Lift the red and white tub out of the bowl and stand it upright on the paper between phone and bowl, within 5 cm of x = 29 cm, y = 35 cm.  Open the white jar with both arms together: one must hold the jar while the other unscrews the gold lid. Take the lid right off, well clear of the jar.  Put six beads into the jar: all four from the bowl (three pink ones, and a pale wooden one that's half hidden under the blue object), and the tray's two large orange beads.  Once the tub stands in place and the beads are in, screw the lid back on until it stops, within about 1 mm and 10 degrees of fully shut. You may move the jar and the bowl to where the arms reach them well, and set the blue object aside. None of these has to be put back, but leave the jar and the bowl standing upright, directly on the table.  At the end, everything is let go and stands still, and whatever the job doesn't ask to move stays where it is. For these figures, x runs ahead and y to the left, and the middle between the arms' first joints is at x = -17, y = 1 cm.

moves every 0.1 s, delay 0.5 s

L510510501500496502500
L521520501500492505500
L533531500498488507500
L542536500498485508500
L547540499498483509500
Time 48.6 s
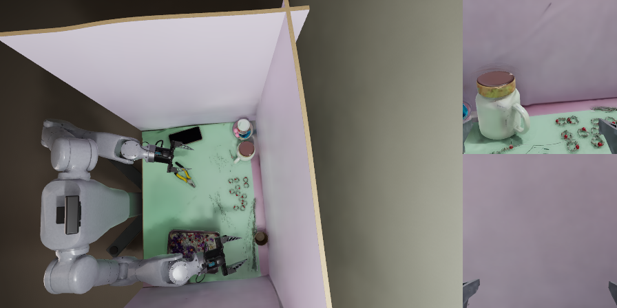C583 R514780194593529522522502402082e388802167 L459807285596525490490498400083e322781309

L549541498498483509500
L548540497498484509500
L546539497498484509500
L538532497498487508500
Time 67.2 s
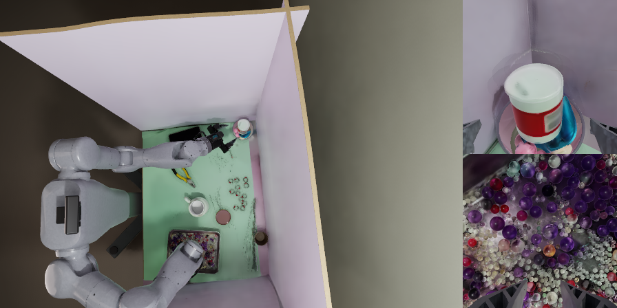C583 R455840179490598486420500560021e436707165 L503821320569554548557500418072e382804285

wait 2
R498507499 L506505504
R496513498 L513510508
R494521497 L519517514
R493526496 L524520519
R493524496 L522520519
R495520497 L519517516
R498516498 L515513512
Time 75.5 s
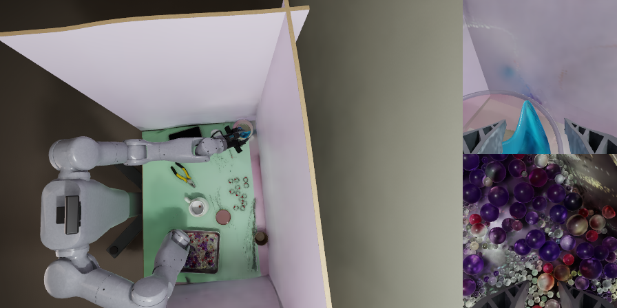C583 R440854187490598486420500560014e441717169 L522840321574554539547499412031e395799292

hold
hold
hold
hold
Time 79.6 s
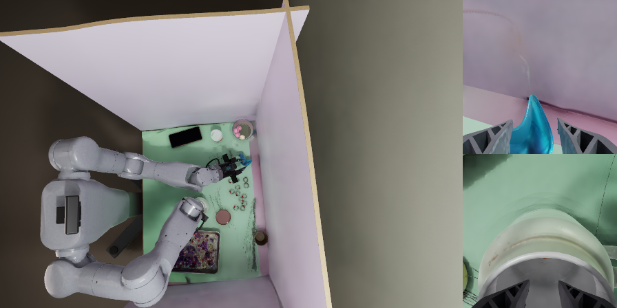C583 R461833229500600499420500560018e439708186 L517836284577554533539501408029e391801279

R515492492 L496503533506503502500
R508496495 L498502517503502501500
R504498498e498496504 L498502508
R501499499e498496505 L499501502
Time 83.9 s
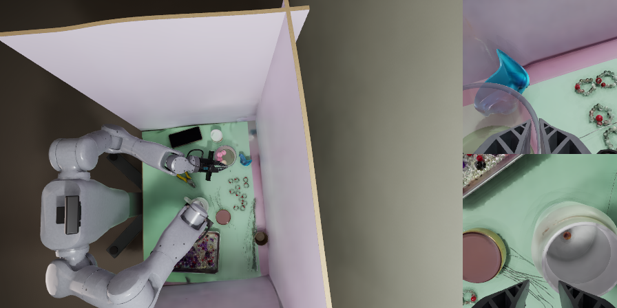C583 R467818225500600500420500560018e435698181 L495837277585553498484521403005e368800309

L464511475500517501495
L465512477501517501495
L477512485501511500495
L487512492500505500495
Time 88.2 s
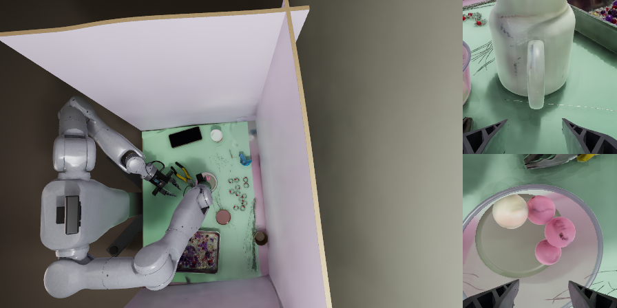C583 R471840261503595531469472591031e443724194 L436842247568553448439500421035e341777331

R499504500500499500469
R500501499500500500477
R500501498500500500478
R500501498500500500478
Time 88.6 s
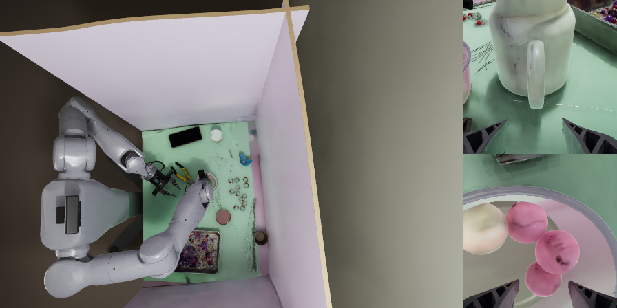C583 R471851266503595531474471592031e443734198 L436842247568553448439500421035e341777331

R500501498
R500501498
R500501498
hold
hold
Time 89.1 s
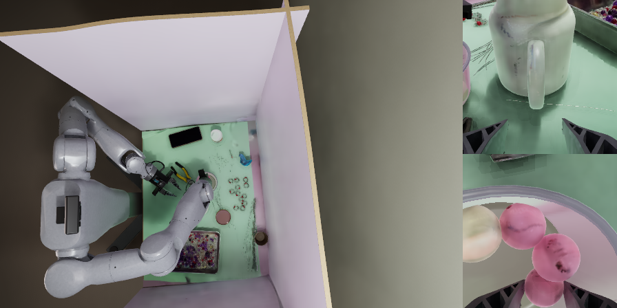C583 R471853266502595531473470592023e443736199 L436842247568553448439500421035e341777331

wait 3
R500490496
R499479492
R501461490
R503448490
R499442481496501499490
R494442473491501500490
R490448466489500500490e488456479
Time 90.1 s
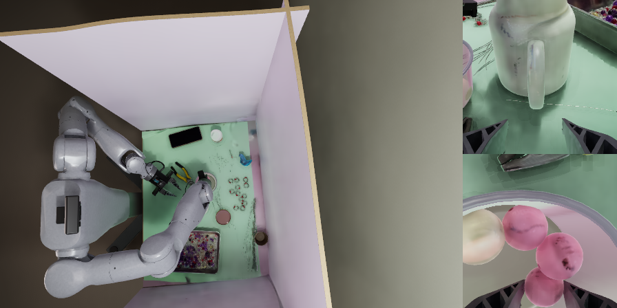C583 R470851264502595530473471592023e443733197 L436842247568553448439500421035e341777331

R489455459487500500490e487462477
R485474454488501501490
R486490453489501501490
R491513469493501501490
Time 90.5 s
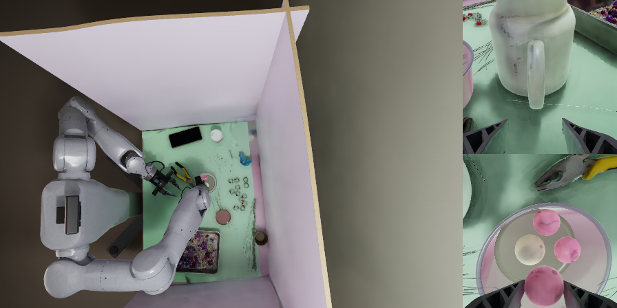C583 R468834255501597524474477594023e442718190 L436842247568553448439500421035e341777331

R498526490
R498531500
R498528503
R499515505500500500514
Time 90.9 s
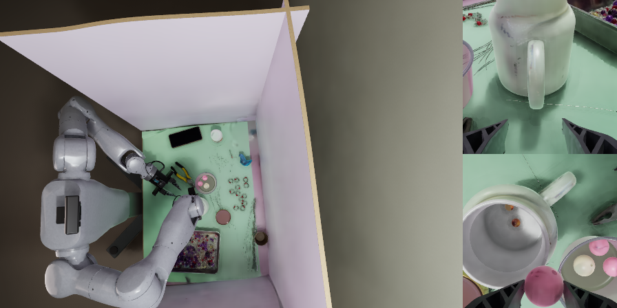C583 R462822235500600504475496597023e438705183 L436842247568553448439500421035e341777331

R500504505500499500507e502507500
R502499504e501504497
R501498505
R501497505
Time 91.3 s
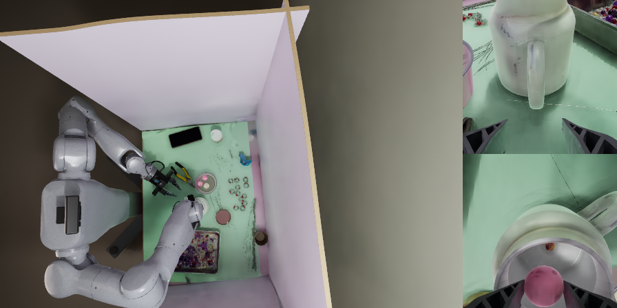C583 R461832229500600500475500597023e440709182 L436842247568553448439500421035e341777331

R501497505
R501498505
R501498503
R501499502
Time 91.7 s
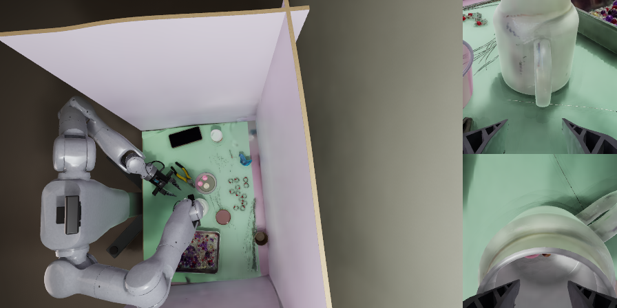C583 R461835229500600499475501597030e441712182 L436842247568553448439500421035e341777331

hold
hold
hold
hold
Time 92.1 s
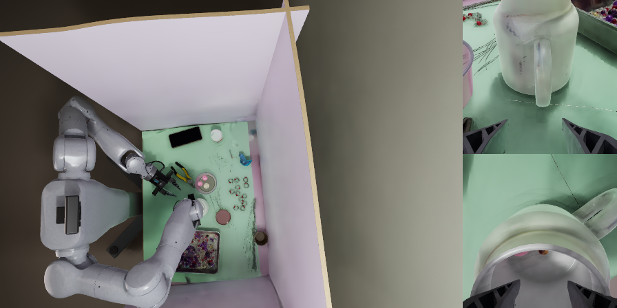C583 R461834229500600500475500597030e441712182 L436842247568553448439500421035e341777331

R500488500
R500477500499500500500
R505470513497500499500
R510469527496500499500
R517483548496498499500
R521497560496498499500
R516515559497498499505e504540550
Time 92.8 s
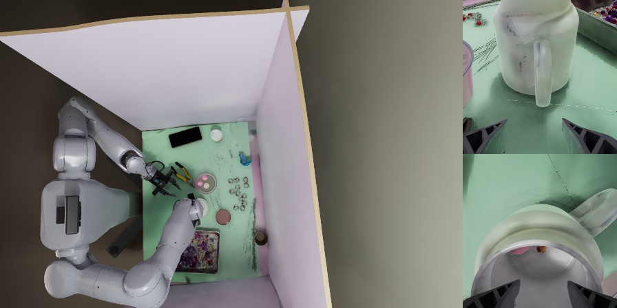C583 R461831230499600499475500597030e440710183 L436842247568553448439500421035e341777331

R513525551497498500505e502549544
R503531527
R497531509
R498519497
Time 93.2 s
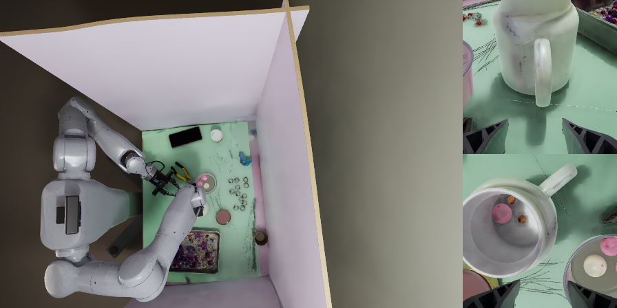C583 R466822243500600494475506597030e439709193 L436842247568553448439500421035e341777331

R500508496
R501503498
R501502498
R500502498
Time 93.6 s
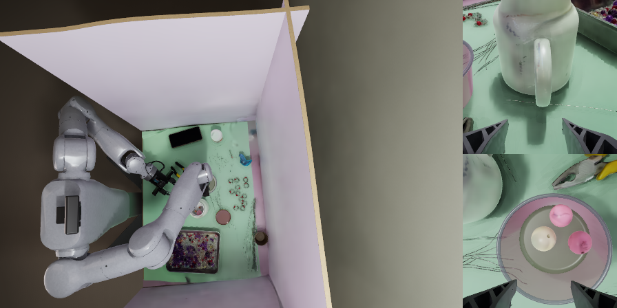C583 R470830259500600491473509596034e440723208 L436842247568553448439500421035e341777331

R500502498
R500502498
hold
hold
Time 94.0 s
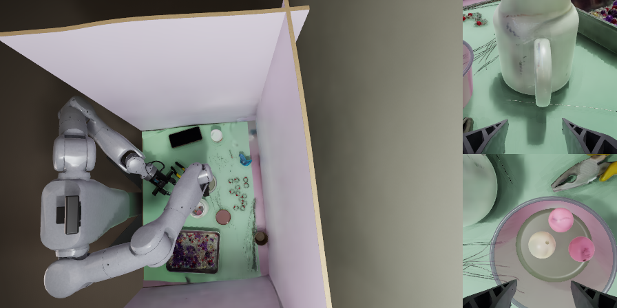C583 R470833259500600491473509596034e440726208 L436842247568553448439500421035e341777331

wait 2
R499508497503496500500
R498516494506492500500
R497527491506492501500
R497533491506493502500
R496533494503496502500e504527490
R498529496e502529496
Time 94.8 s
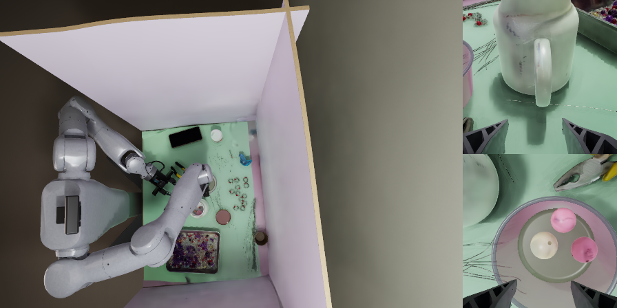C583 R470834258501600491472508596034e440726208 L436842247568553448439500421035e341777331

R498522501
R498517502
R499509501500501500466
R500503500500500500466
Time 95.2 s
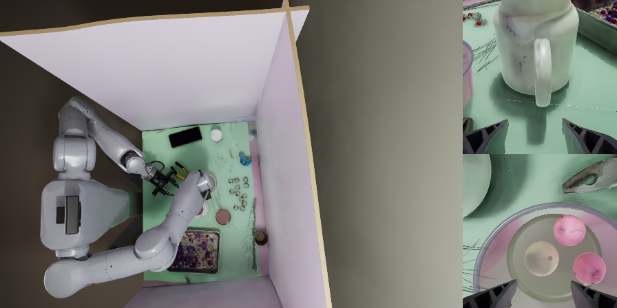C583 R470844256501600500461501592034e442730204 L436842247568553448439500421035e341777331

R501500500500500500475
R501500500500500500475
R501500500500501500475
hold
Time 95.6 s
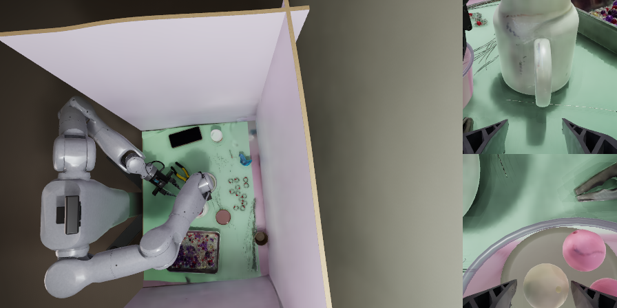C583 R469853256500600500461500592030e442738203 L436842247568553448439500421035e341777331

hold
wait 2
R500489500
R500478500
R502461501
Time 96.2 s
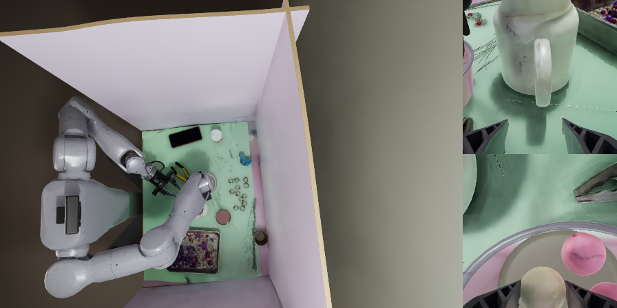C583 R469853256500600500461500592026e442738203 L436842247568553448439500421035e341777331

R502451501
R500444490
R496443479e500457463
R493450464e497461451
R488459456
R487479450
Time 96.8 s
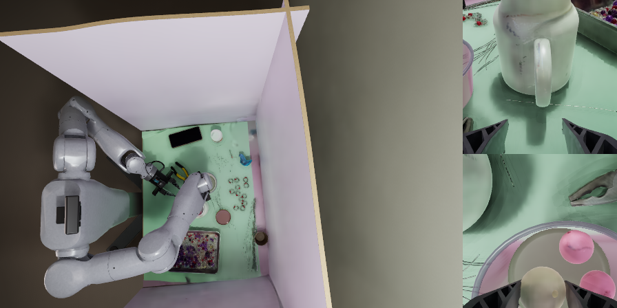C583 R468844255499600499462501592026e442731200 L436842247568553448439500421035e341777331

R488494449
R490515467
R496528488
R496532498
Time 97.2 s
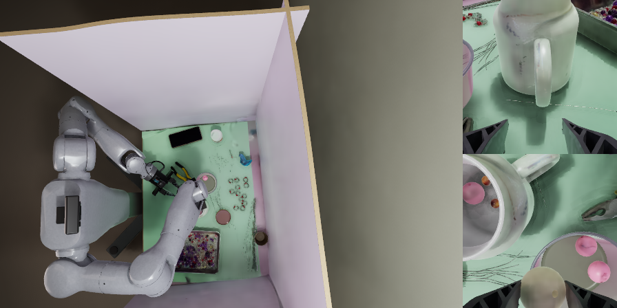C583 R465825245499600499461500592026e442717187 L436842247568553448439500421035e341777331

R497528499e506524501
R498515500500499501514e503515499
R498504502501500501507
R501499503501500500505
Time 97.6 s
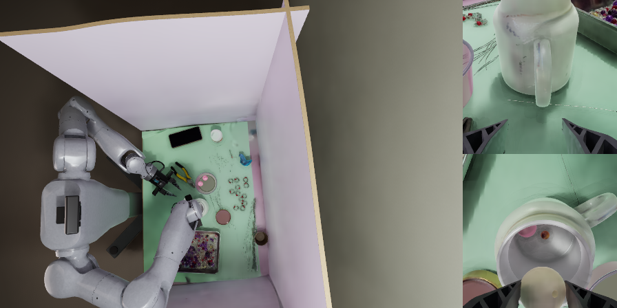C583 R462825229501600500462500592026e440712173 L436842247568553448439500421035e341777331

R501499502
R501499502
R500498502
R500499502
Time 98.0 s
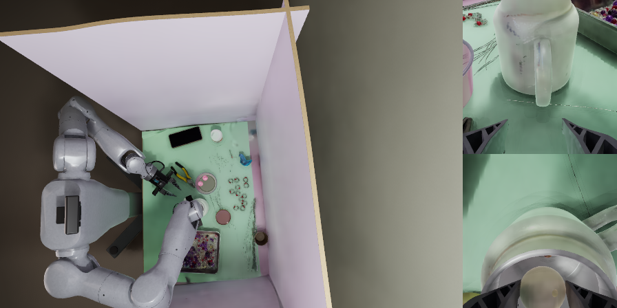C583 R460834228500600499461501592030e442719173 L436842247568553448439500421035e341777331

hold
hold
hold
hold
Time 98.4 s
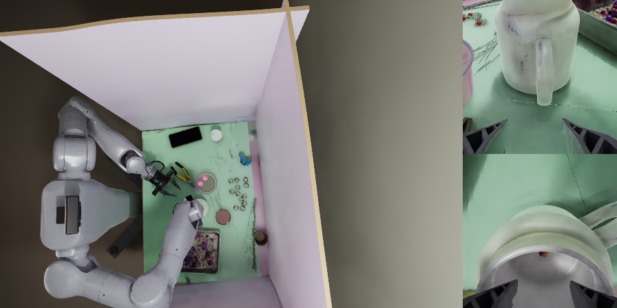C583 R461834228500600500461500592033e442720173 L436842247568553448439500421035e341777331

R500490500500509500500
R500480500500518501500
R502473501500524501500
R503471502499527501500
R506479511500528501500
R508488519501528500500
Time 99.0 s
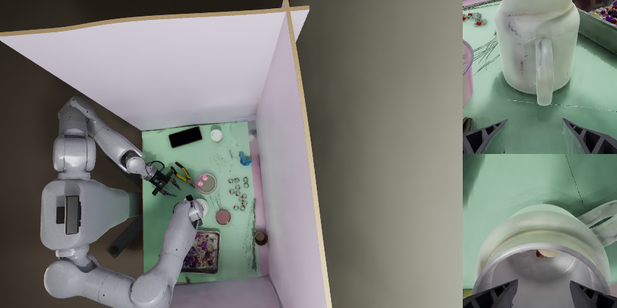C583 R460834229499600500464500593033e442719173 L436842247568553448439500421035e341777331

R508496525500528501500
R506501530500527502500e507518516
R507503532501527502500e507520516
R504504532502528503500
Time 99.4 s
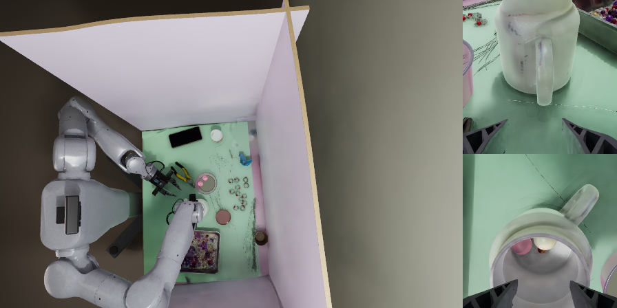C583 R460824230497600500500500600033e441715172 L436842247568553448439500421035e341777331

R506503531501528502500
R505502531501527502500
R505504532501527502500
R505505532501528502500
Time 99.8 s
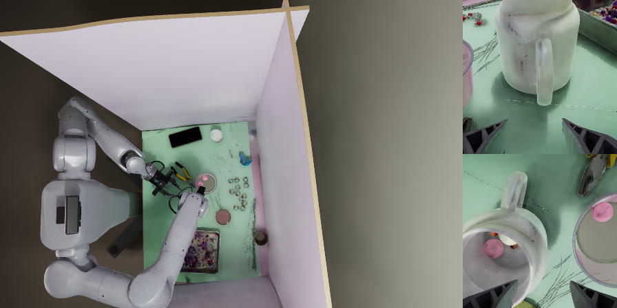C583 R464822240496600502541499591033e442719176 L436842247568553448439500421035e341777331

R503514528501527502500
R502522524502525502500
R498526514501518502500
R495525507501511501500
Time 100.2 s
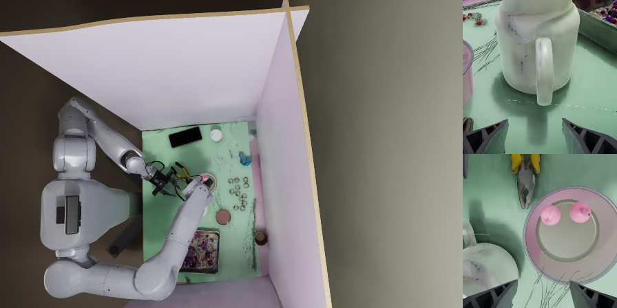C583 R467822252496600506575499566033e444725184 L436842247568553448439500421035e341777331

R495515503500505501500
R496506501
hold
R498501501
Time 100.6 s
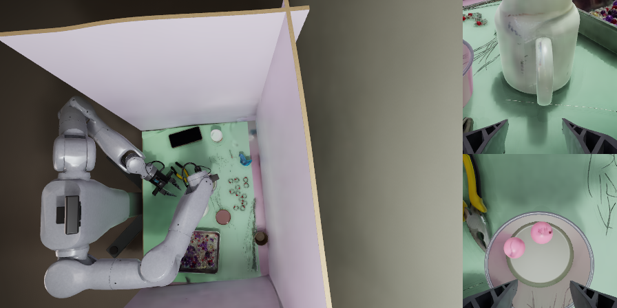C583 R470828262497600509594499534033e444733190 L436842247568553448439500421035e341777331

R498501500
R498501500
hold
hold
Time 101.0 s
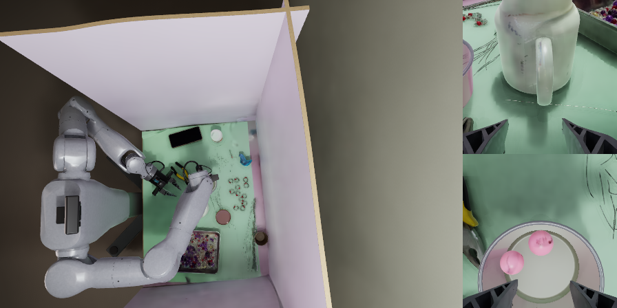C583 R469833263498599510596500527033e444738191 L436842247568553448439500421035e341777331

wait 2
R499509501
R497517502
R496528504
R497535505
R497534503
R497530503
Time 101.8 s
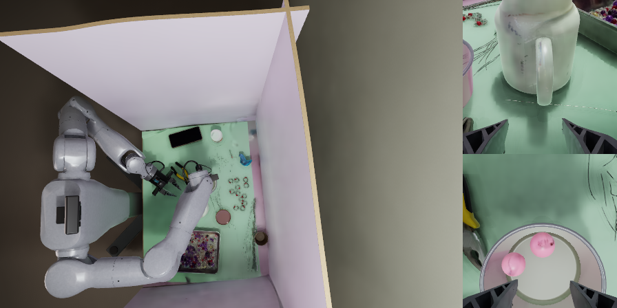C583 R469834264497599510596500527033e444739191 L436842247568553448439500421035e341777331

R499523502
R499518502
R500510501500500500467
R500504500500500500467
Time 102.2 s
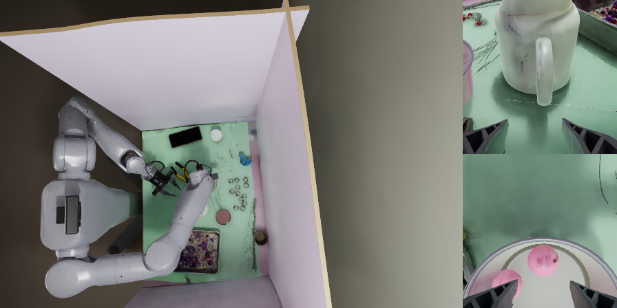C583 R468844265497599510596500526033e443746195 L436842247568553448439500421035e341777331

R501500500500500499477
R501500500500500499477
R501500500500500500477
hold
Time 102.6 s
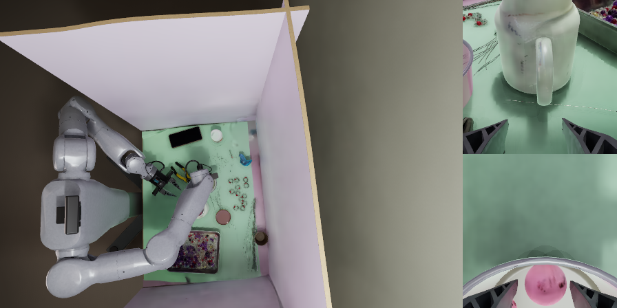C583 R467853266496599510596501526029e441751198 L436842247568553448439500421035e341777331

hold
hold
hold
R500489499
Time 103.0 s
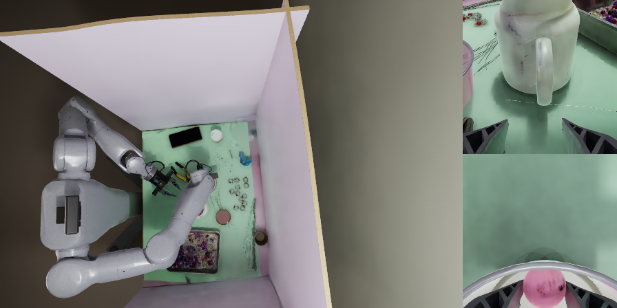C583 R467853266497599510597501526024e441752198 L436842247568553448439500421035e341777331

R501477497
R503458495
R504447493
R501445477499500498490
R497448462498500498490
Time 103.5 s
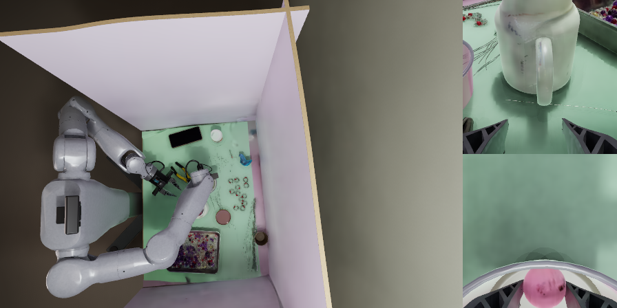C583 R467853266496599509596501526024e441751197 L436842247568553448439500421035e341777331

R494454452497500498490
R494459448497501498490
R493475447497501499490
R494489447496501498490e489474462
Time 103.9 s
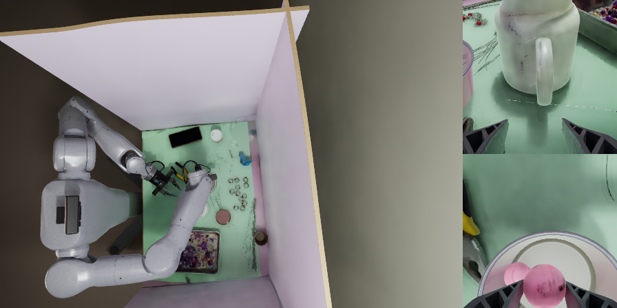C583 R466838263496600508596501527024e443741190 L436842247568553448439500421035e341777331

R494504457497501499490e491484474
R497511468498500499490
R498520482
R499524494
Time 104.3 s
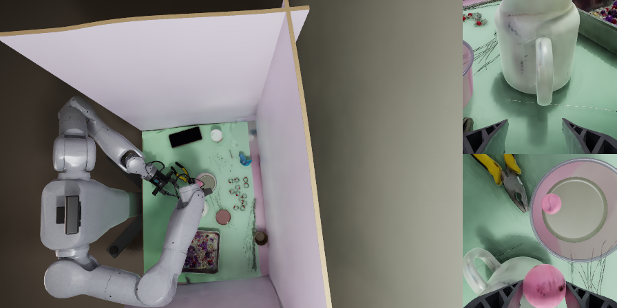C583 R463822244498600504596500527024e443728173 L436842247568553448439500421035e341777331

R498526498
R499526499
R499516499500501501514e503503507
R499506500500500501506e501497506
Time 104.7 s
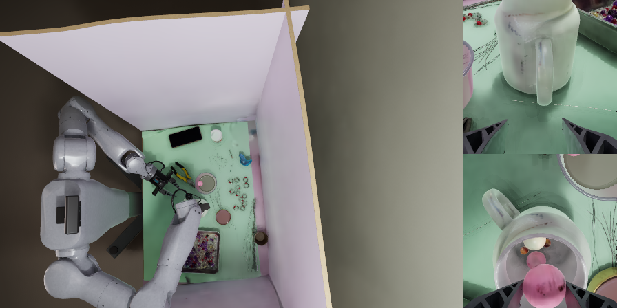C583 R461824229500600500596500527024e441723163 L436842247568553448439500421035e341777331

R502499500
hold
hold
hold
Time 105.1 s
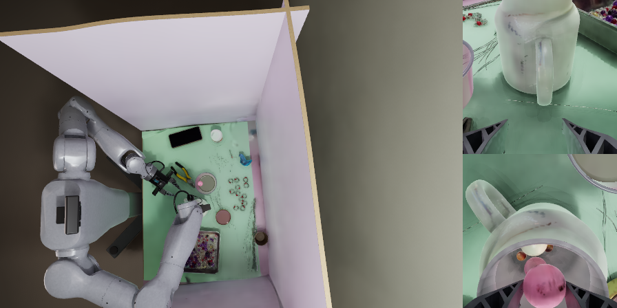C583 R461833228500600501596500527025e441729164 L436842247568553448439500421035e341777331

hold
hold
hold
hold
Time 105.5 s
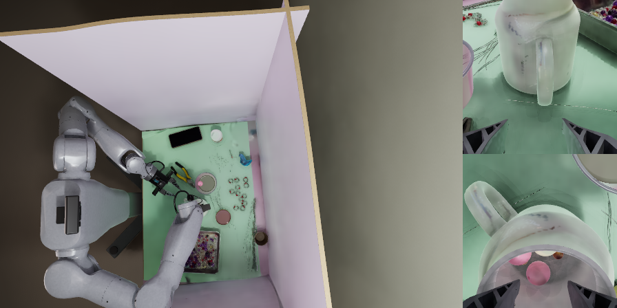C583 R461834228499600501596500527030e442728165 L436842247568553448439500421035e341777331

hold
R500489500500492500500
R500478500501484500500
R503470504502476500500
R503469507502472500500
R505480520501471500500
R506493531501470501500
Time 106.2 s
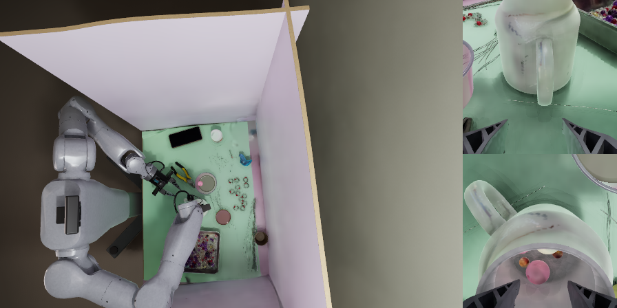C583 R461833228499600500596501529030e441727165 L436842247568553448439500421035e341777331

R506500538501470502500
R505502540501471502500
R504503543502471502500
R504504543502470502500
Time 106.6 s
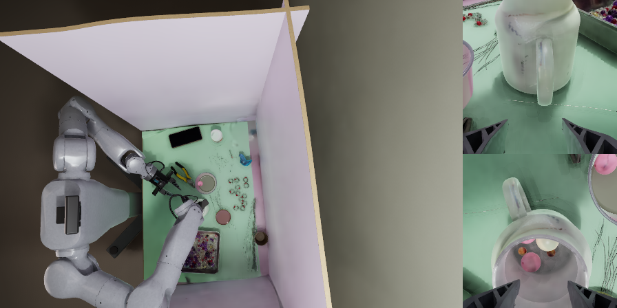C583 R461823231497600503579501561030e441718168 L436842247568553448439500421035e341777331

R502513537501471502500e502525535
R500521533501472502500e501530533
R494526520501481503500
R493526509501489502500
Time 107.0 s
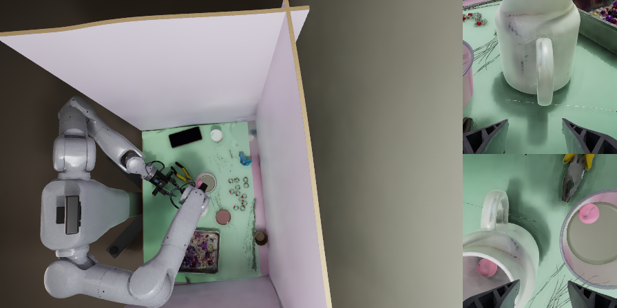C583 R464822245493600502546501589030e443718182 L436842247568553448439500421035e341777331

R496517502501495501500
R497507501
R499502501
hold
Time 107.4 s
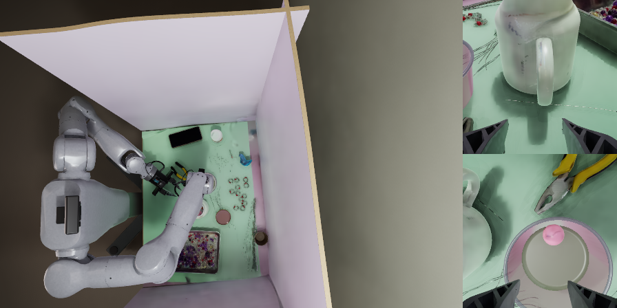C583 R465828257491600499506501600030e443726196 L436842247568553448439500421035e341777331

hold
hold
hold
hold
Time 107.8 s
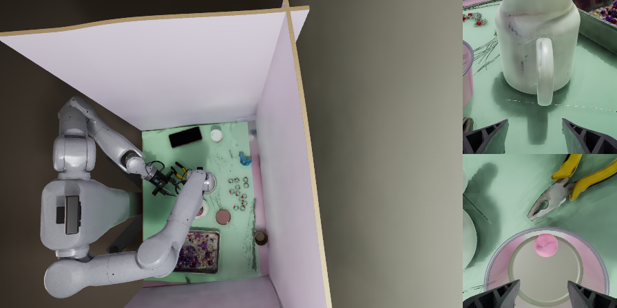C583 R464833259490599500499500600030e443730198 L436842247568553448439500421035e341777331

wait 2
R499508500
R498517500
R495528500
R494535500
R493534500
R493530500
R495522501
R496517500
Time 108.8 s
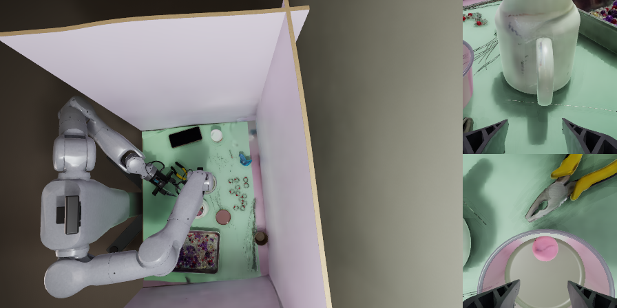C583 R464838259490600500499500600030e443733199 L436842247568553448439500421035e341777331

R498509501500500501470e498511500
R498503500500500501470e499507498
R498501501500500500477
R498501501500500500477
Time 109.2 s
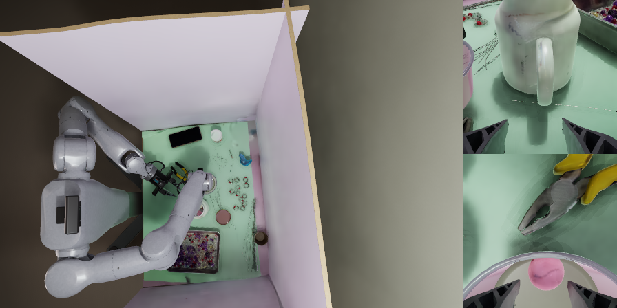C583 R462850259490599500499500600030e442741202 L436842247568553448439500421035e341777331

R498500501500500500477
R498500501
R498500501
R498500501
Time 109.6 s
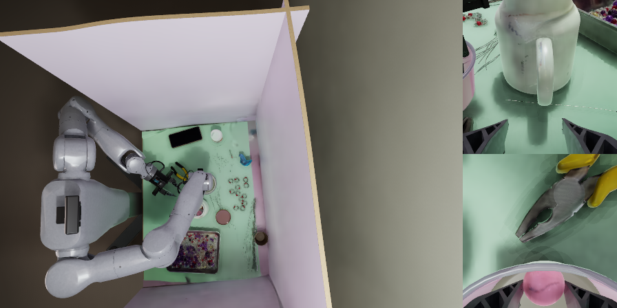C583 R462853259490599500499500600024e441745202 L436842247568553448439500421035e341777331

hold
R498500501
R498500501
R498500501
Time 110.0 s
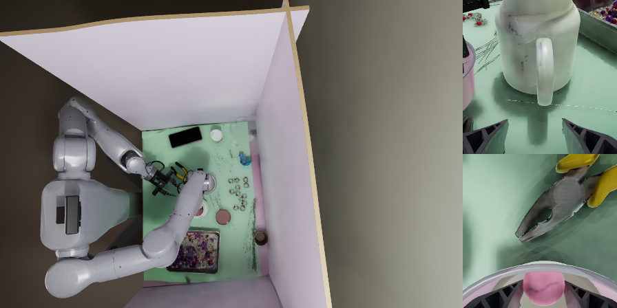C583 R462853259490599499499501600024e441744202 L436842247568553448439500421035e341777331

R498500501
R498500501
R498500501
R498500501
R498500501
hold
R500489501
R501478501
R505461501
R507450500501499500490
R505445487502489498490 L503502497
R502444474502479496490 L506505494
R500451461501474495490 L510508490500499500500
R499458457502473494490e495467447 L513510487
R498475453502475495490e493482443 L515511484
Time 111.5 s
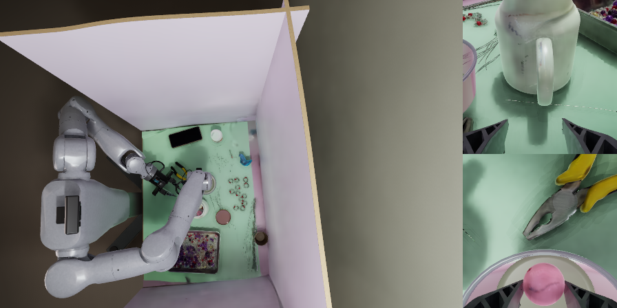C583 R461844258489599499499501600024e442737199 L436842247568553448439500421035e341778331

R498488453503478497490 L517513483
R498504463502484499490 L516512485500499500500
R498514472501490499490 L514510487
R496522486501496500490 L511508489
